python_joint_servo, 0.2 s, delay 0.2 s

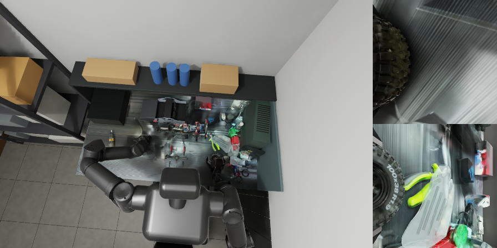R joints 43 -18 7 -119 -17 13 -15, 281 -238 14, 82 -1 -57, 0 -100 0, 95. L joints 111 119 58 -113 -48 31 -57, 362 319 4, 32 27 -91, -65 76 0, 93. Camera 65 -19 1357, 32 1 -95, 8 -100 2
right.servo_j([0.748, -0.307, 0.124, -2.078, -0.289, 0.228, -0.264])
right.gripper.move(0.095)
left.servo_j([1.930, 2.081, 1.015, -1.964, -0.840, 0.548, -0.995])
left.gripper.move(0.093)

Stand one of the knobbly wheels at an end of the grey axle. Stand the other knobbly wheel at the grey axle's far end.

right.servo_j([0.779, -0.281, 0.184, -2.293, -0.394, 0.418, -0.383])
right.gripper.move(0.054)
left.servo_j([1.915, 2.021, 1.042, -2.179, -0.829, 0.634, -1.062])
left.gripper.move(0.052)
